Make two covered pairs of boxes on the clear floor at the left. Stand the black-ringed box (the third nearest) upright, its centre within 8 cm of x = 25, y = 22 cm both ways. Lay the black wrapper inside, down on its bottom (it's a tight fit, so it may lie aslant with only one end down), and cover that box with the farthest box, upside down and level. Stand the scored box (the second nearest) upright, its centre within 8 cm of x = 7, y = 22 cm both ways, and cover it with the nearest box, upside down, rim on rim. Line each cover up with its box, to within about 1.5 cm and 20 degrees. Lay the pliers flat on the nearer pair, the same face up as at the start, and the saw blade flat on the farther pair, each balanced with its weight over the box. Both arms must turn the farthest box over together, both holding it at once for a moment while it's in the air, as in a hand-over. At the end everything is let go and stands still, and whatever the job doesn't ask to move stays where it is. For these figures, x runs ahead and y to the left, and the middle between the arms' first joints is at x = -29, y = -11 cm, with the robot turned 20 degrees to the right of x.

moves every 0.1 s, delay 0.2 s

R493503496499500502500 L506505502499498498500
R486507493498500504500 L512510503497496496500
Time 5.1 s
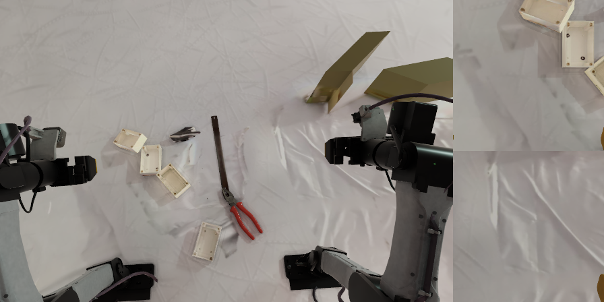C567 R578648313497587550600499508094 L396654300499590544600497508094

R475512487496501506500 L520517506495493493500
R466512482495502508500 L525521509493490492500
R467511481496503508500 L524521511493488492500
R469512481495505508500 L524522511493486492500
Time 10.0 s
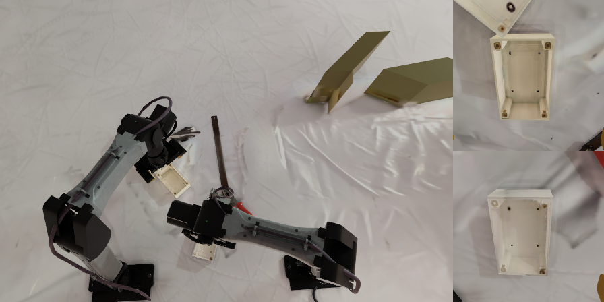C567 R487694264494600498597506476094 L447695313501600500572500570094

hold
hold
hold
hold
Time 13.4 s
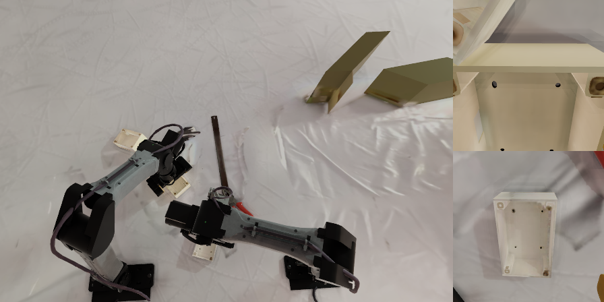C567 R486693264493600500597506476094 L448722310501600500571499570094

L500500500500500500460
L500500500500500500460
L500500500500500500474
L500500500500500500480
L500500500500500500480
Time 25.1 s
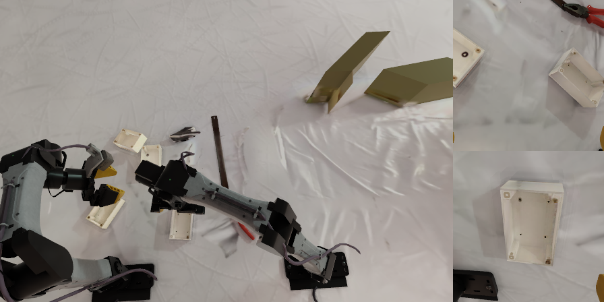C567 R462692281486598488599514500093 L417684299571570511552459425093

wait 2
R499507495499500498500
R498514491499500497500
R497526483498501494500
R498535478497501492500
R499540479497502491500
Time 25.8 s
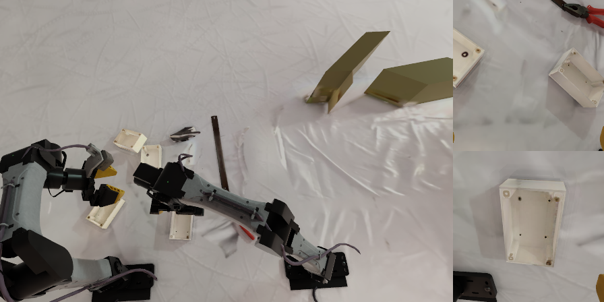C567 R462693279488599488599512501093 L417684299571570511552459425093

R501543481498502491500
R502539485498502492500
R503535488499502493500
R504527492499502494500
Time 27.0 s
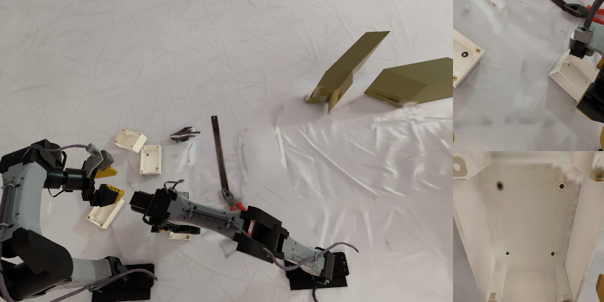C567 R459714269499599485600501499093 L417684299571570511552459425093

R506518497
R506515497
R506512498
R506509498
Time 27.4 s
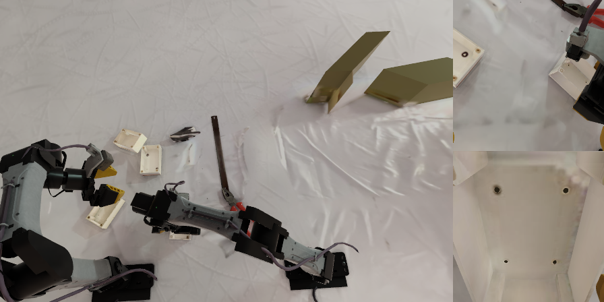C567 R459717268499599485600501499093 L417684299571570511552459425093

R505508498
R505509498
R505509498
R505507499
R503504499
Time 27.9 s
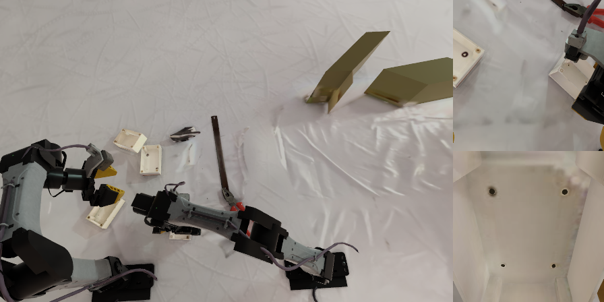C567 R460718268500599485600500499093 L417684299571570511552459425093

hold
hold
hold
hold
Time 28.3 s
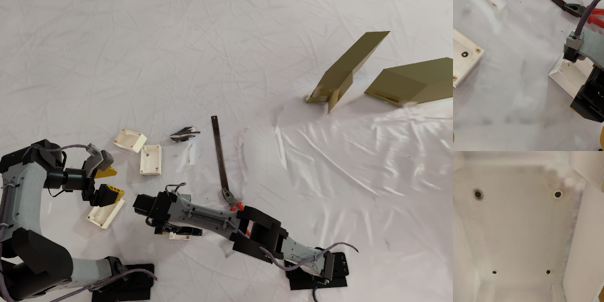C567 R461719268501599484600499499093 L417684299571570511552459425093

R500500500500500500460
R500499500500500500460
R500499500500500500475
R500500500500500500480
R500500500500500500480
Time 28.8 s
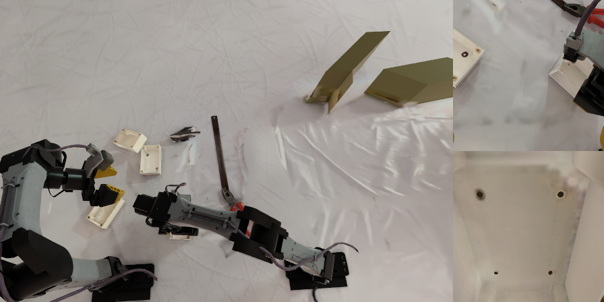C567 R461719268501599484600499499067 L417684299571570511552459425093

R500500500500500500480
R500494500500500506490 L503496502502500498500
R499487500499499512490 L506492504504501495500
R499480501498498518490 L514483508508501489500
R498474501496497522490 L520475513512502484500
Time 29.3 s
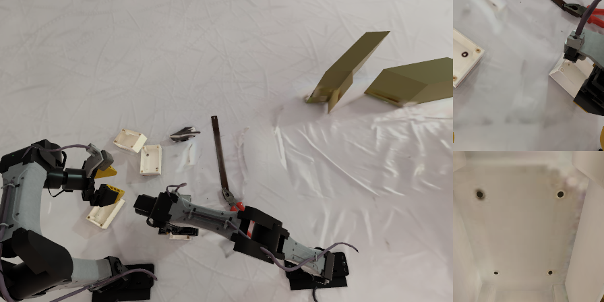C567 R461719268498599485600502499067 L417684299571569511552459425093

R498470502496495525490 L524469517515502480500
R498465504497494526490 L526466520517502479500
R497461506498493527490 L526465521517501477500
R496460506499492527490 L526464521517501477500
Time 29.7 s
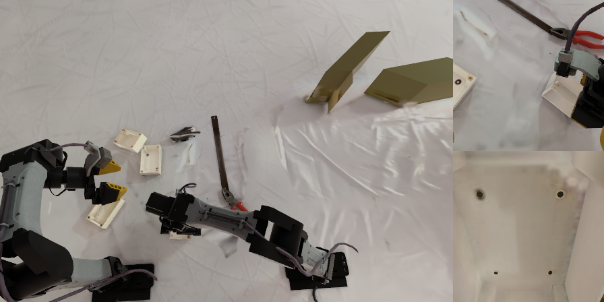C567 R460718268478596485597523500067 L422678302580558516546460421093

R496462508501491527490 L524467519515500478500
R496464508502491527490 L521471518513500480500
R497465510503490527490 L513480514509500485500
R497465511504490526490 L506488510506499490500
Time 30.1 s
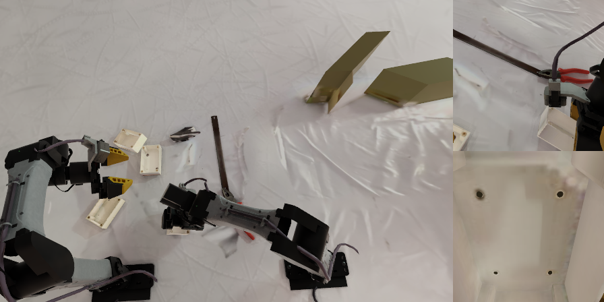C567 R459712272454587484588547505067 L430669306590539522537464414093

R497465512505489526490 L502494508504499494500
R496465512506489526490 L501498507502500496500
R497466513508488526490 L501499506501500497500
R497466513509488526490 L501500506
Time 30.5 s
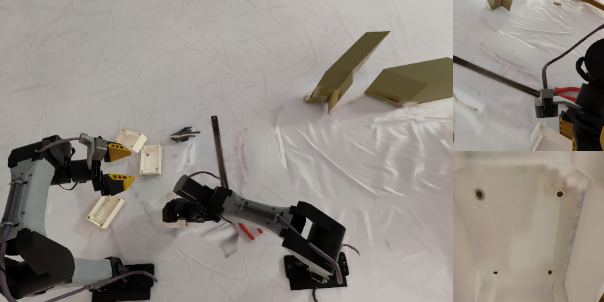C567 R457708277434574485573568512067 L433665308592530524534466413093

R498466512511488525490 L501500505
R498466512512488525490 L500500504
R499466511513488524490 L500500503
R499467512514488524490
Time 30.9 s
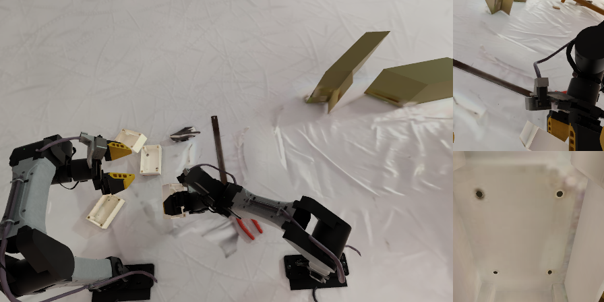C567 R455704284419557486553581523067 L433664309593528524533465412093

R500472511514488522490
R500477511514488521490
R500484511515488519490
R501487511515488517490
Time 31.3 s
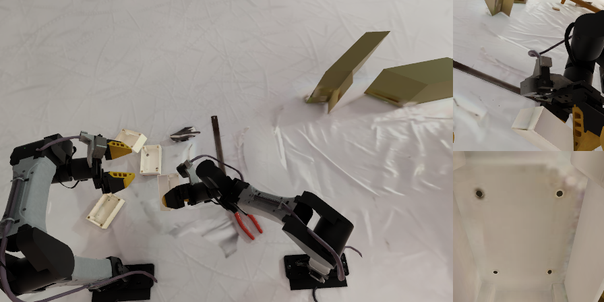C567 R452695290407536487528587539067 L433664309593527524533466412093

R501487511516489517490
R501484511517489517490
R500483512519490517490
R499480514520490517490
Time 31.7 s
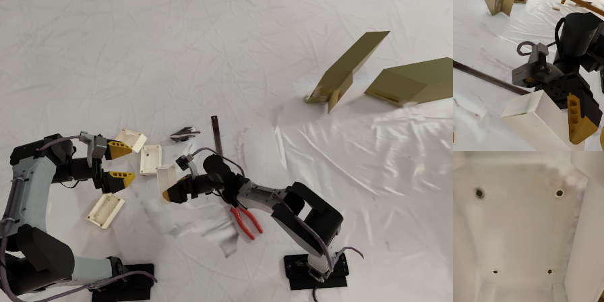C567 R451692296403519485508584554067 L433664309593527524533466412093

R498476516522490518490
R497473517523491518490
R497474517524491518490
R498476515523492516490
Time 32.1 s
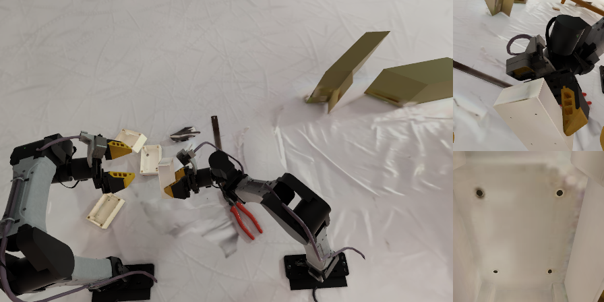C567 R450690301402506481491573568067 L433664309593527524533466412093

R499481511518494512490
R500482510516495510490
R500481510516495510490
R500481511516495510490
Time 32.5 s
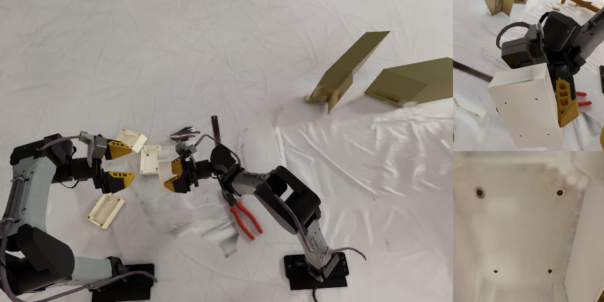C567 R449687305403496476478558578067 L433664309593527524533466412093

R501482511515496509490
R501484510515497509490
R500484510515497509490
R500484510515497508490
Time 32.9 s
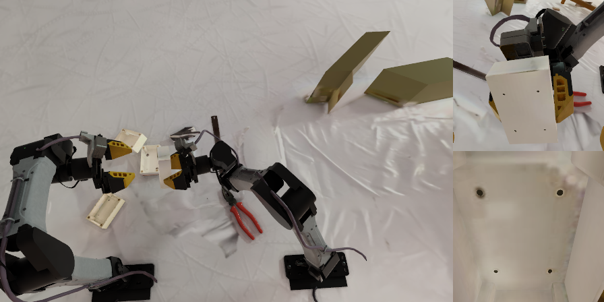C567 R448684308404492472471548583067 L433664309593527524533466412093

R501486509511498506490
R502486506509498505490
R502488505507499504490
R502488505507499504490
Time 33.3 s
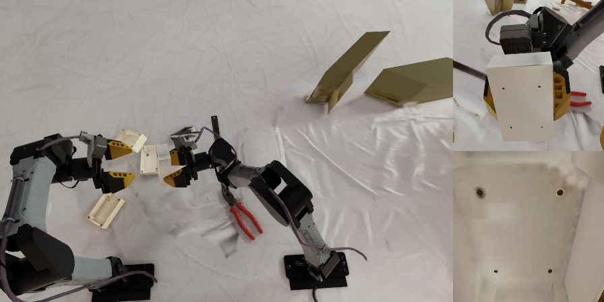C567 R447683309405489469468540586067 L433664309593527524533466412093

R502488505507499504490
R502488505506499503490
R502491504505500503490
R501494502503500502490
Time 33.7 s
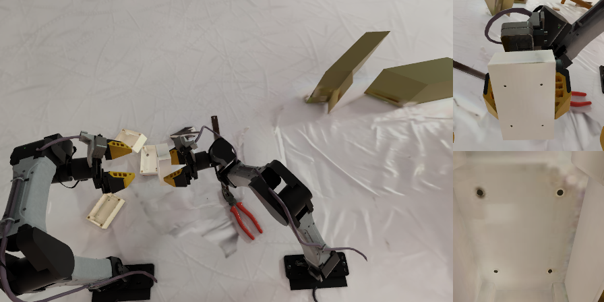C567 R447682310406489468466537587067 L433664309593527524533466412093

R500495501
R500497500
hold
hold
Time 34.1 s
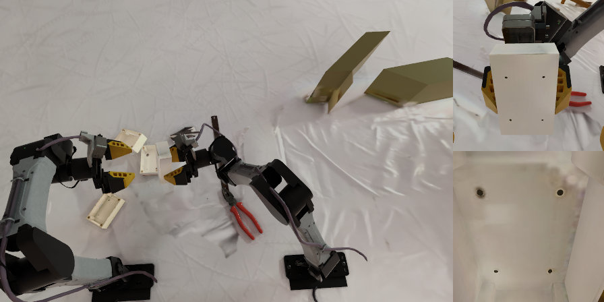C567 R448680310406488467465533588067 L433664309593527524533466412093

hold
L503502501
L507504501
L514507501498500501500
L520510499495499500500
L525510495492498498500
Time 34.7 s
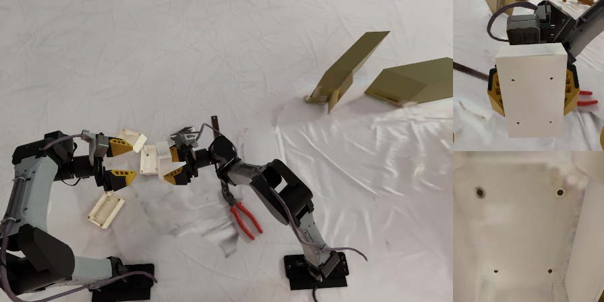C567 R448680310406488467465533588067 L434665312593528525533471410093

L526510493489497497500
L526511493487497496500
L524512494486497496500
L517511493486497496500
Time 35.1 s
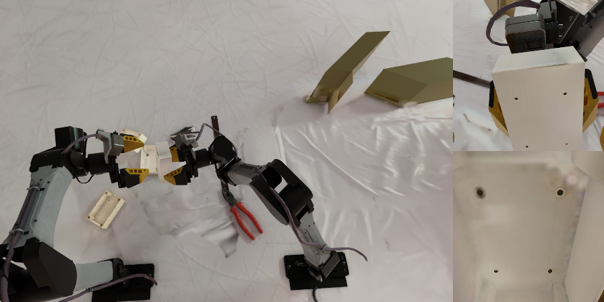C567 R448680310406488467465533588067 L441668315592529526533478408093

L514509493487497497500
L513508494490497498500
L513507493492498499500
L510507492492498499500
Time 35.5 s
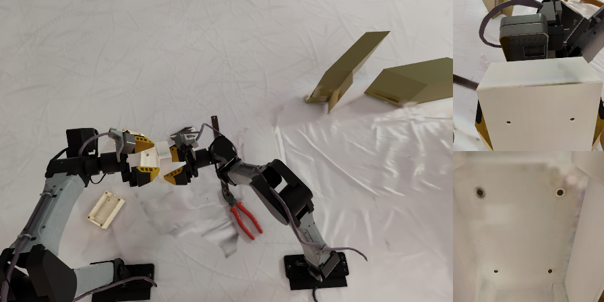C567 R448680310406488467465533588067 L448670316593527525533472410093

L506506493494498500500
L506506493495498500500
L506506494497499500500
L508506494497499499500
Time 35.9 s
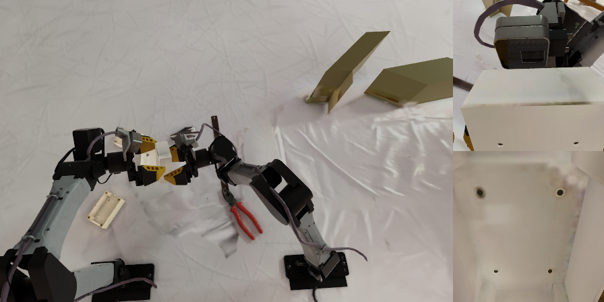C567 R448680310406488467465533588067 L451671317593528525533468411093

L507507494497499499500
L504507492496498500500
L501505492496498500500
L500504492
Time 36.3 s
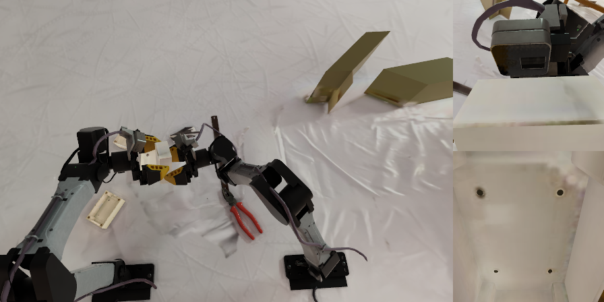C567 R448680310406488467465533588067 L454672317593527525533468411093

L500503493
L500504492
L500504492
L500502494
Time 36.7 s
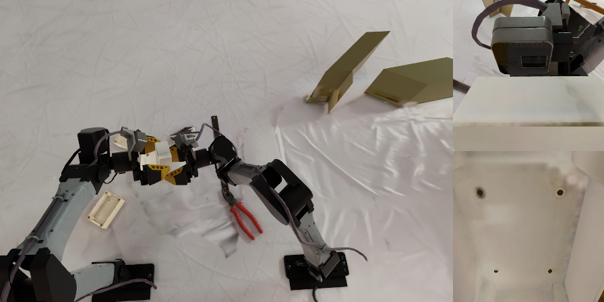C567 R448680310406488467465533588067 L454672317593527525534466412093

L500501497
hold
hold
L500501500500500500460
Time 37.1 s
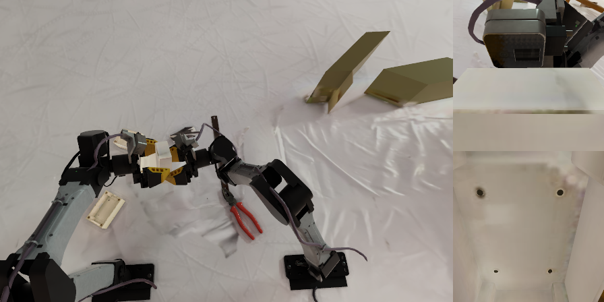C567 R448680310406488467465533588067 L454673315593527526534465413093

L500500500500500500460
L500500500500500500475
L499500500500500500480
L499500500500500500480
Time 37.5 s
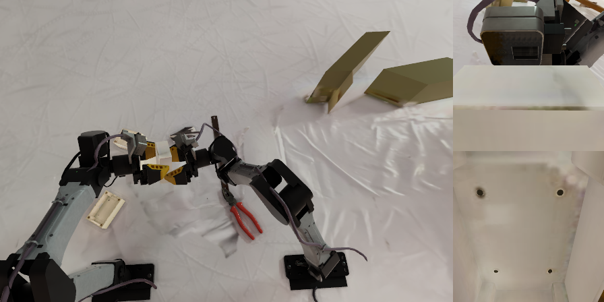C567 R448680311406488468465533588067 L454673315593527525534465413067

L499500500500500500480
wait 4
R500500500500500500527
R500500500500500500527
R500500500500500499519
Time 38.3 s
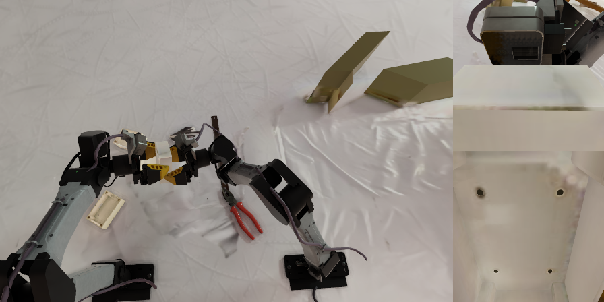C567 R448680311406488468465533588071 L454673315593527525534465413067

hold
hold
hold
R508500502
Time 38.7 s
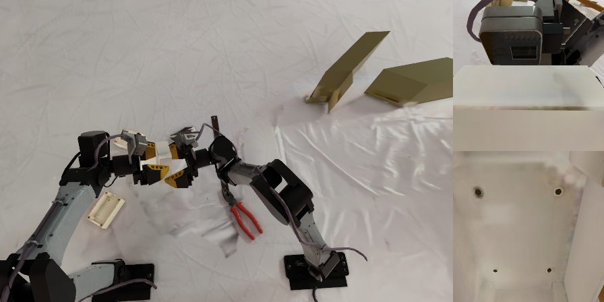C567 R448680310406488468466534588093 L454673315593528525534465413067

R516502505
R529503506500503500500 L497498500
R538503503499505498500 L493497499
R537502500499506497500 L492495499
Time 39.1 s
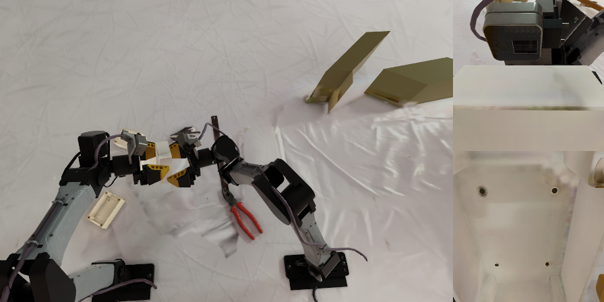C567 R451680312405488470468533589093 L454674315593528525534465413067

R537499494500510496500 L481493498503498503490
R538499491501514494500 L473491496502497506490
R527499493502512496500 L476489500506497506490
R527498497504515495500 L474493501509496511490
